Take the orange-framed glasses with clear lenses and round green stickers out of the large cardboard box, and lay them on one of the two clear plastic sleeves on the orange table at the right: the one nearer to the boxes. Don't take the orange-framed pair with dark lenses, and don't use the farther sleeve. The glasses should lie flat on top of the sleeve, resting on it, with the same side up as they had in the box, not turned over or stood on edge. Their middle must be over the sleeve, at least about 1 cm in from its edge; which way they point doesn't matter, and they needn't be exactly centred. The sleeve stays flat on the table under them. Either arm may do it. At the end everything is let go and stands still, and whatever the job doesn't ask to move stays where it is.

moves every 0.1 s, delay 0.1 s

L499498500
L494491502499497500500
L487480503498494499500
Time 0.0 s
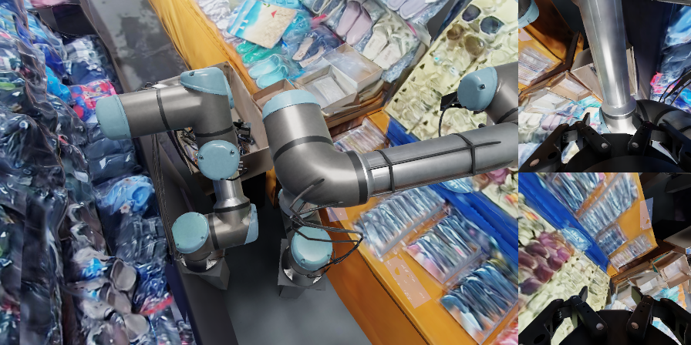C559 R638652390504587549401498512088 L471653380490558581401490495088

L479467505496490498500
L470454506495486498500
L462442506493482497500
L455433506492478496500
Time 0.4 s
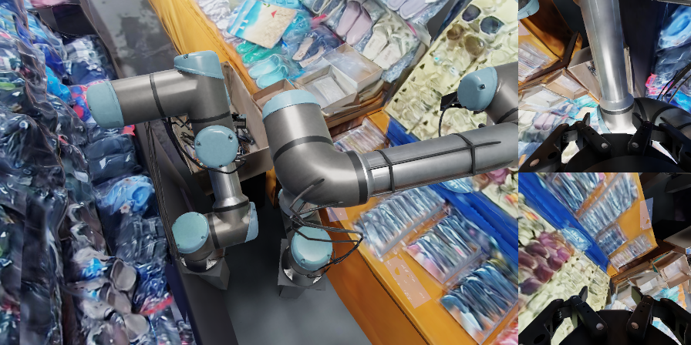C559 R638652390504587549401498512088 L467646381485561578401491489088

L448426504492475495500
L444421502491473493500
L440419499491471492500
L439420496491470491500
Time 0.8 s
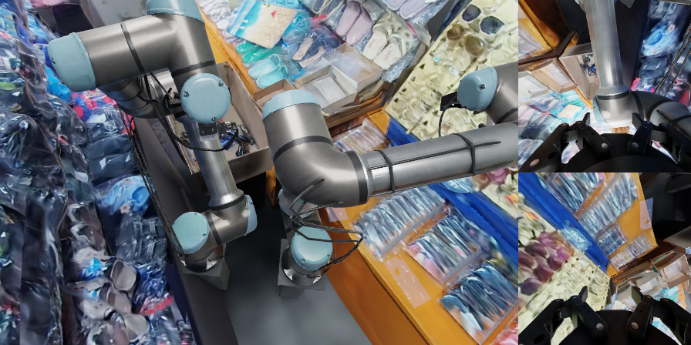C559 R638652390504587549401498512088 L455629382473567569405493470088

L438422493492469490500
L440427489493468490500
L442432486494469489500
L445439484495470489500
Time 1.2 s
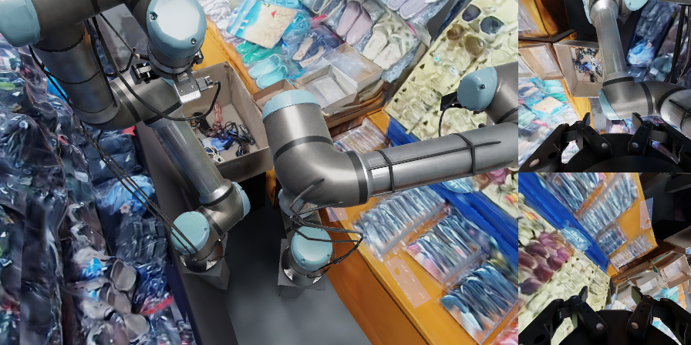C559 R638652390504587549401498512088 L440610381463574556415497447088

L450447483496471489500
L455454482497473490500
L461462482498476491500
L468470484498479492500
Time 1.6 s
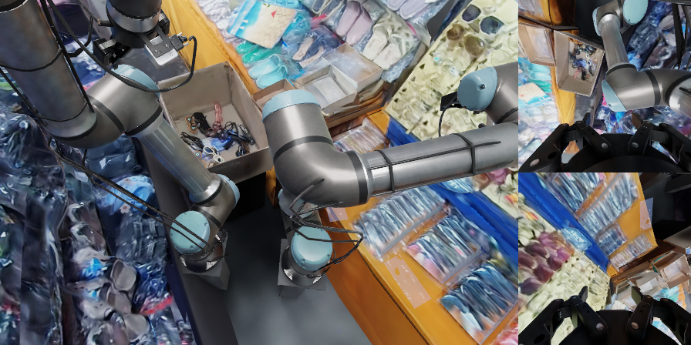C559 R638652390504587549401498512088 L428597377458580543431502428088

L475477486499484494500
L482484489499488495500
L489490493499492497500
L494494496500496498500
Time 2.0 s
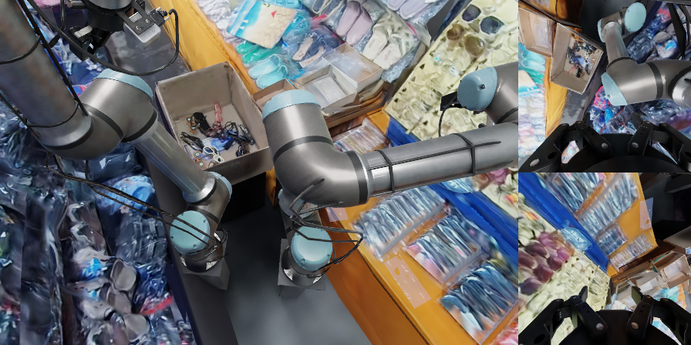C559 R638652390504587549401498512088 L421591374456583535442504419088

L497497498
L499498499
hold
hold
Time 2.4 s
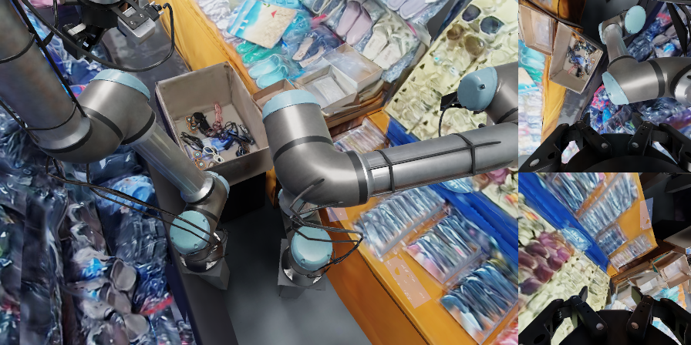C559 R638652390504587549401498512088 L419590373457583534444505417088

hold
hold
hold
R499501503
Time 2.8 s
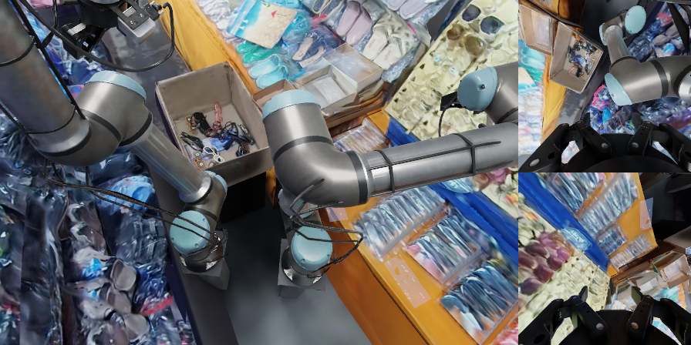C559 R638652390504587549401498512088 L420589373457583534444505417088

R494503510499499501500
R487507522499498503500
R477512537498496505500
R465517553496495507500
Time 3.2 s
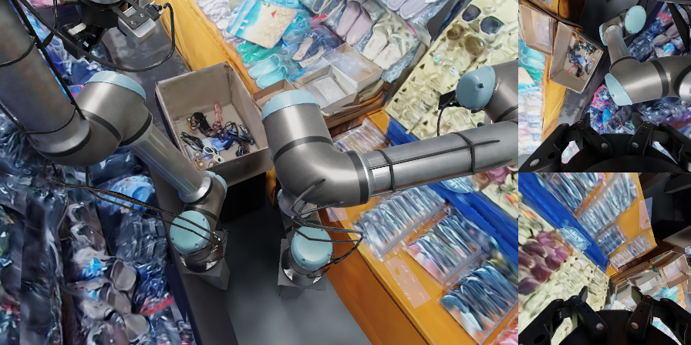C559 R637653392503587549401497511088 L420589373457583534444505417088

R452522567495493508500
R438527580493492509500
R422532590492491510500
R406536596490490510500
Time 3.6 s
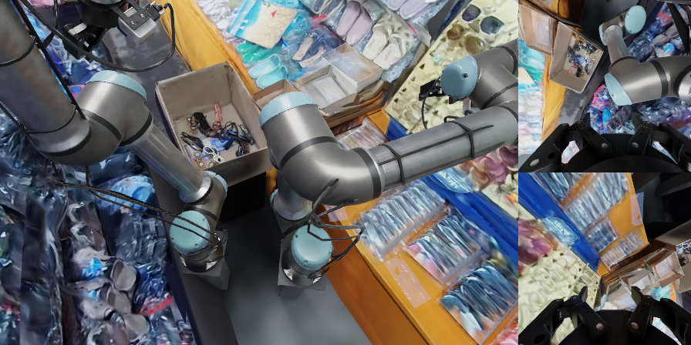C559 R624659409493589544401490505088 L420589373457583534444505417088

R423529575492492508500
R409531577490492508500
R394535577489491507500
R413528561491493505500
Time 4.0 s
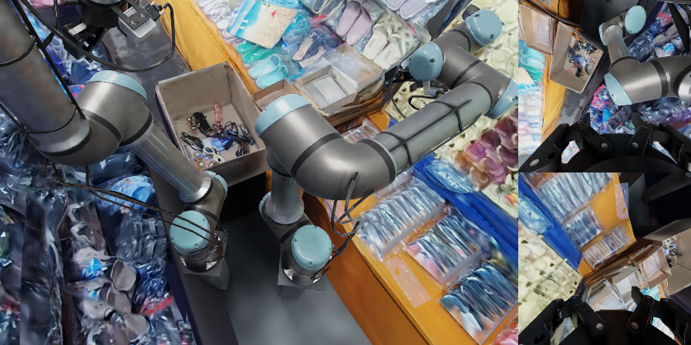C559 R603667429484592536402483499088 L420589373457583534444505417088

R393533564489491505500
R375538563488491504500
R396531549490492503500
R375536549488491502500
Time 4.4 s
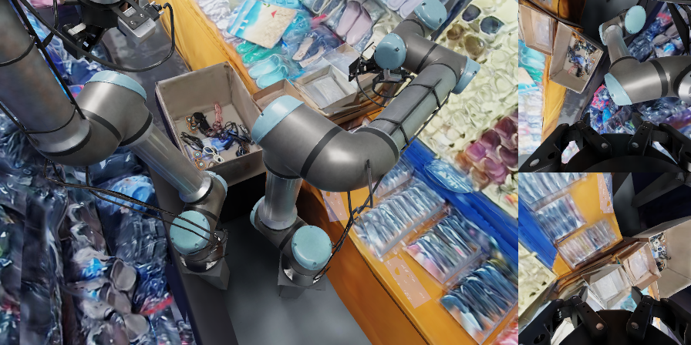C559 R581674443478594528402479495088 L420589373457583534444505417088

R406526533491494501500
R384532533490493500500
R362538528489492499500
R385531521491493499500
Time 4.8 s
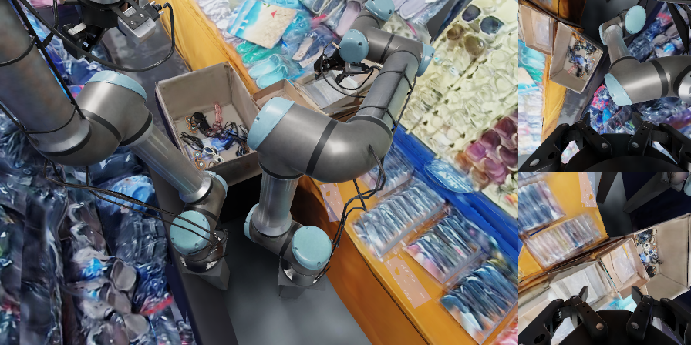C559 R550682453475595517403477490088 L420589373457583534444505417088

R366536515490492498500
R401527509492494498500
R382532502491493497500
R366536494491492496500
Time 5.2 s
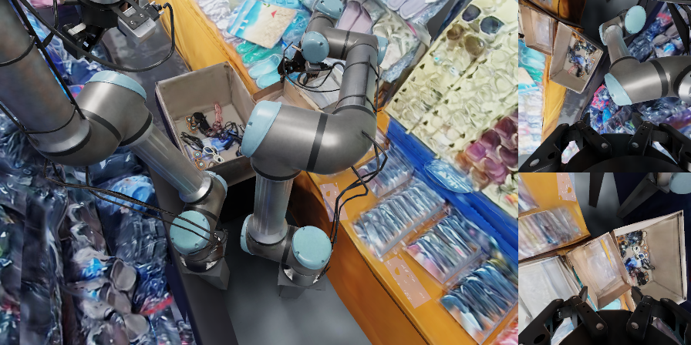C559 R522690457476597508404477486088 L420589373457583534444505417088

R390529493493493497500
R378533485493493496500
R374534476493493495500
R400527479495494495500
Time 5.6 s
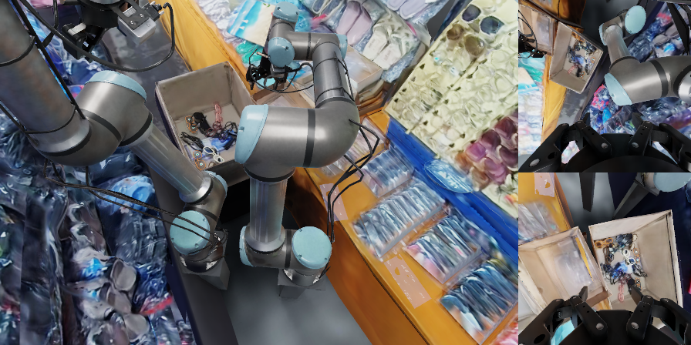C559 R492698454478598500404479482088 L420589373457583534444505417088

R395529472495494495500
R398529467495494494500
R399529462495494494500
R406528461496494494500
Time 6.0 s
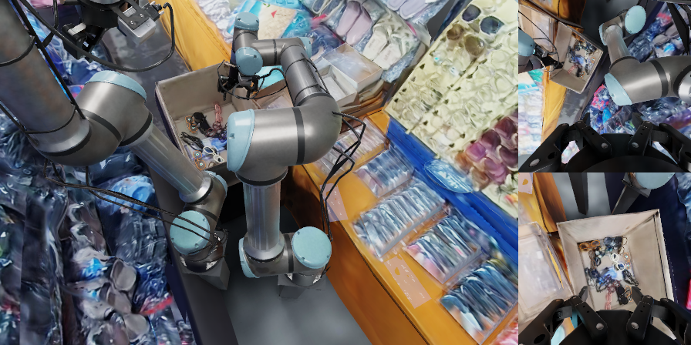C559 R470704448482598495404482478088 L420589373457583534444505417088

R421523465497495495500
R441517472498496496500
R462511482499498498500
R478506489
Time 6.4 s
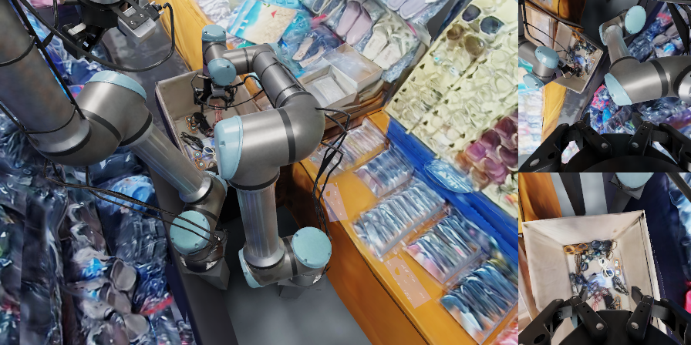C559 R451710440487599491404485475088 L420589373457583534444505417088

R489503495
R494502498
R497502499
R498501499
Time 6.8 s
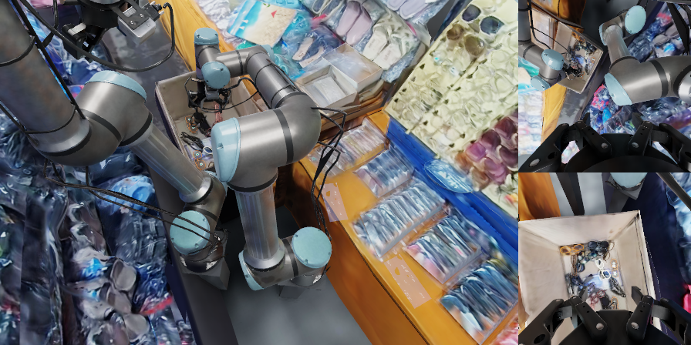C559 R447711438488599491404486474088 L420589373457583534444505417088

hold
hold
hold
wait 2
R500501501500499500460
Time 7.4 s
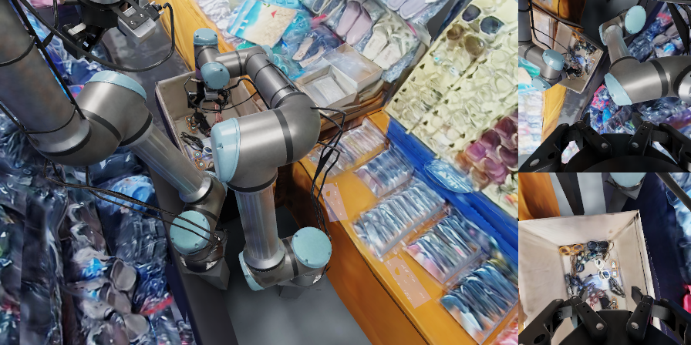C559 R446711438488599491404486474088 L420589373457583534444505417088

R500502501500498500460
R499503501501498500460
R499502501
R499501501501499500460
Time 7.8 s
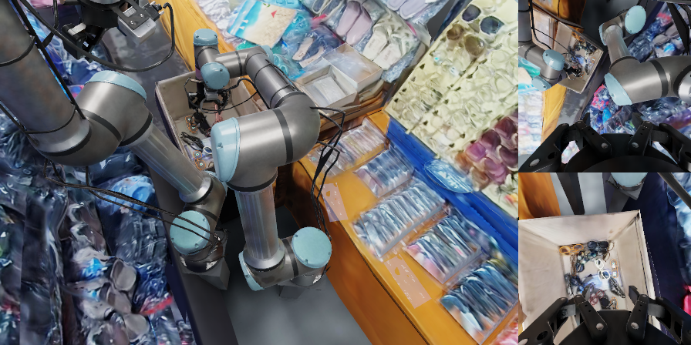C559 R446712438488599491405486473072 L420589373457583534444505417088

R500501500500499500460
R500500500500499500460
R500500500500499500460
R500500500500500500460
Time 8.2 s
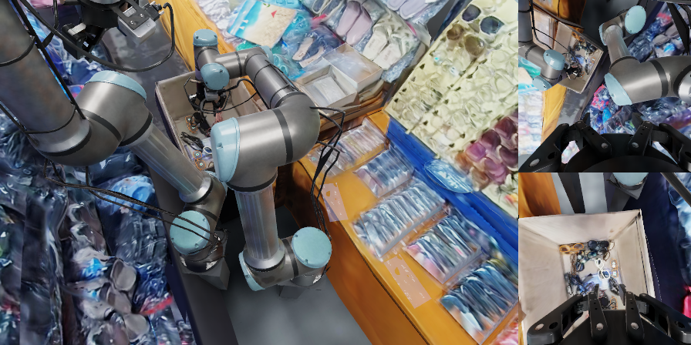C559 R446712438488599491405486472032 L420589373457583534444505417088

R500500500500500500468
R500500500500500500483
R500500500500500500492
R500500500500500500494
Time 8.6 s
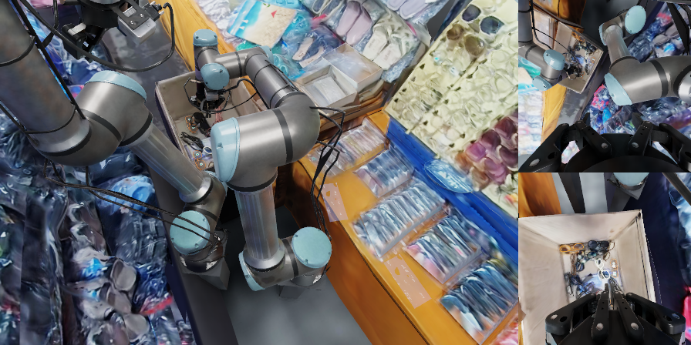C559 R446712438488599491405486472004 L420589373457583534444505417088

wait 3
R499501501
R497505502501496501500
R494511504502491502500
R490518508503485504500
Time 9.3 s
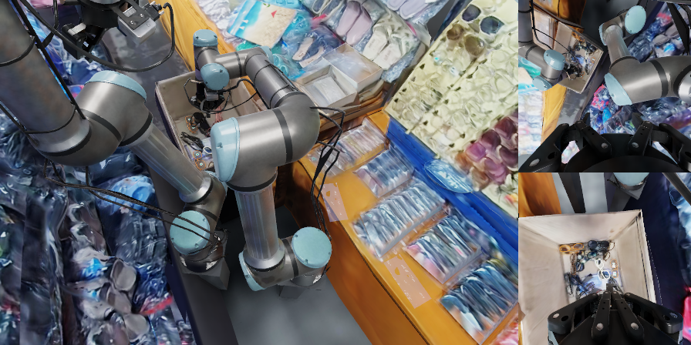C559 R446712438488599491405486471000 L420589373457583534444505417088

R486527510504479505500
R482534512505473507500
R479541513506468508500
R476547514508463509500
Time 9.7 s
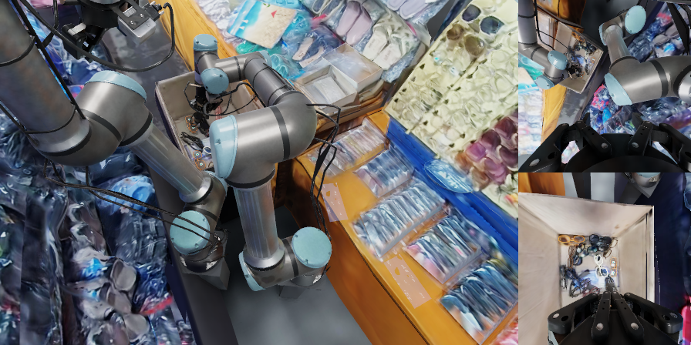C559 R443718440485599492412483456000 L420589373457583534444505417088

R473552514509460509500
R472556513511457510500
R471559512512454510500
R471560510513453511500
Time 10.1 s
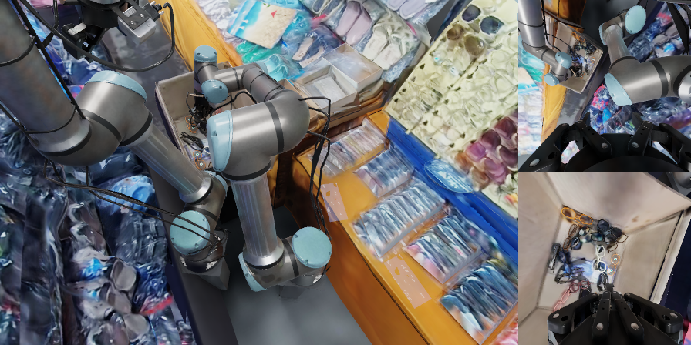C559 R437730444480598494432481429000 L420589373457583534444505417088

R471561508514452511500
R472560506515452510500
R473558504515453510500
R474555502515455509500
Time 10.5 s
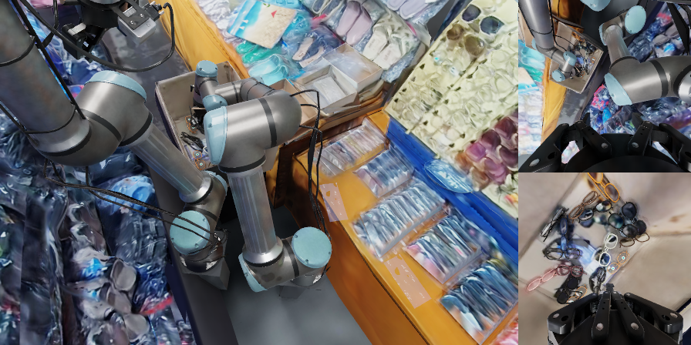C559 R430744446473596495466486407000 L420589373457583534444505417088

R476552500515458509500
R479547499514462508500
R482542497513466507500
R485536497512471506500
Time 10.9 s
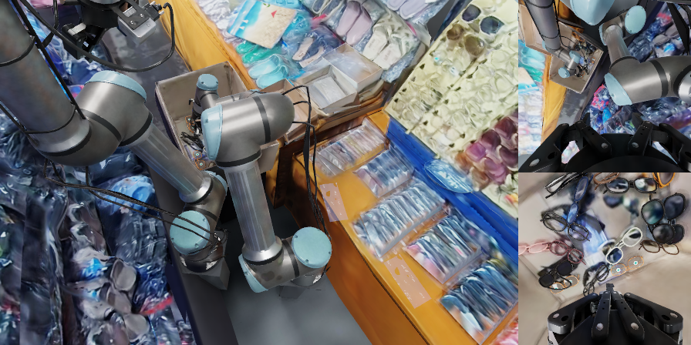C559 R424758446467594497506498400000 L420589373457583534444505417088

R488529497510476505500
R491521497507483504500
R494513498504489502500
R496508498502494501500
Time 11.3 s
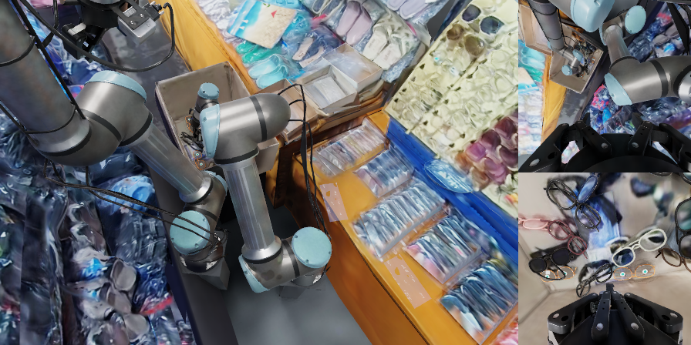C559 R421764446464593497523506403000 L420589373457583534444505417088

R498504499501497501500
R499502499
hold
hold
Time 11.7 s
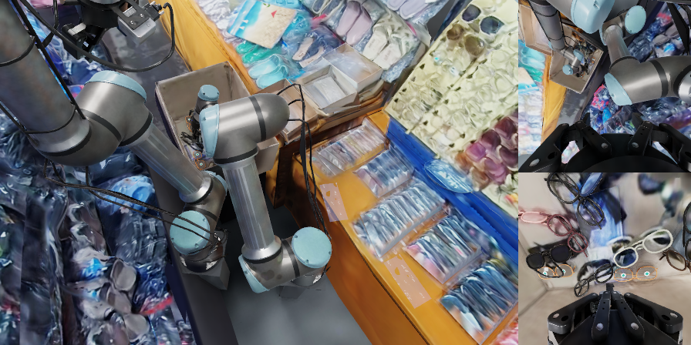C559 R421766446463593497526508404000 L420589373457583534444505417088

hold
hold
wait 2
R499503500503493500500
R497506500506486501500
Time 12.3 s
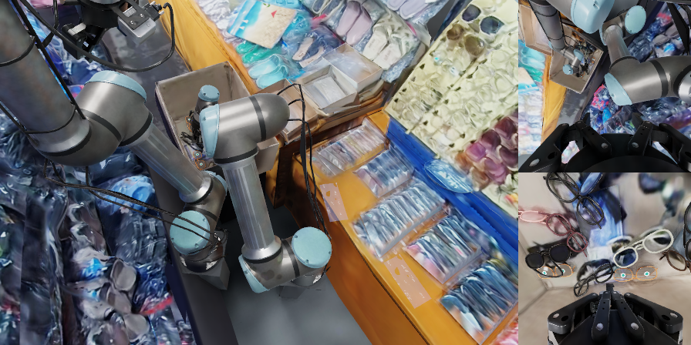C559 R421766445463593497527508404000 L420589373457583534444505417088

R495509499508479501500
R494511499510475501500
R493512498511472502500
R492512498511471502500
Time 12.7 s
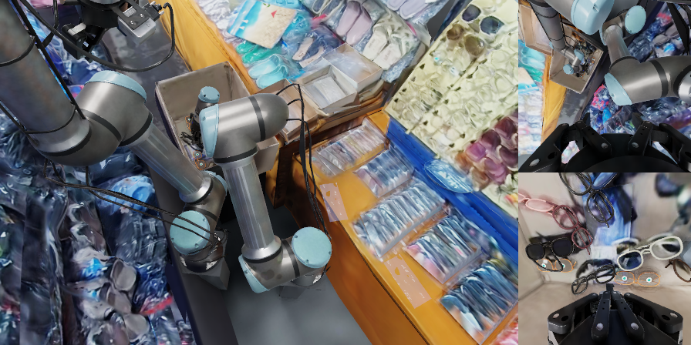C559 R420768445463593497540513409000 L420589373457583534444505417088

R492512498512471502500
R492512498512471502500
R492513498512471502500
R492513498512470502500
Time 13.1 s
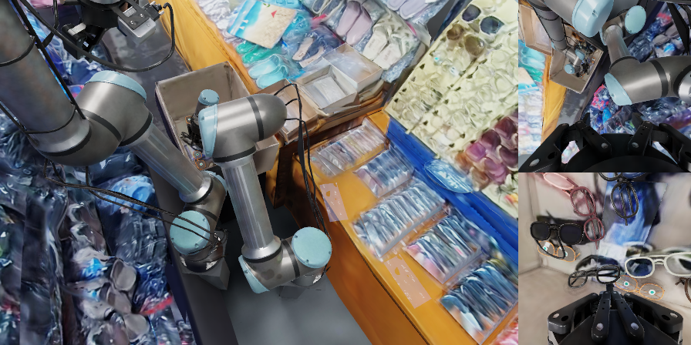C559 R418771445462592497560522423000 L420589373457583534444505417088

R492513498512470502500
R492513498512470502500
R492513499509477502500
R492513499506485501500
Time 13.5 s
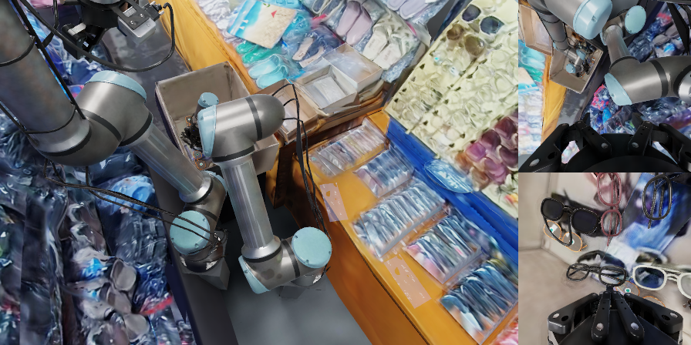C559 R417774444461592497578531445000 L420589373457583534444505417088

R493511499503491501500
R493511500502496500500
R493511500
R495508500
